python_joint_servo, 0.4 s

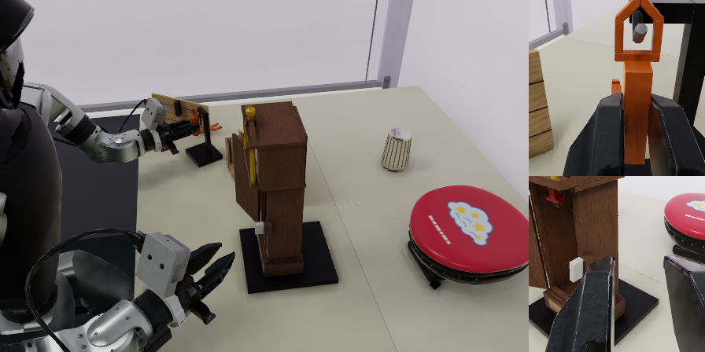R joints 17 -84 -2 -24 76 -19 19, 287 -159 220, 76 65 1, 65 -76 0, 21. L joints 6 65 -37 8 -61 -50 35, 260 363 88, 92 40 -1, 40 -92 0, 10. Camera 280 -577 679, 12 77 -63, 99 -16 -1
right.servo_j([0.301, -1.463, -0.037, -0.419, 1.323, -0.337, 0.338])
right.gripper.move(0.021)
left.servo_j([0.104, 1.135, -0.638, 0.134, -1.069, -0.881, 0.603])
left.gripper.move(0.010)

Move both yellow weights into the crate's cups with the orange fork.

left.servo_j([0.082, 1.088, -0.641, 0.201, -1.068, -0.887, 0.569])
left.gripper.move(0.000)
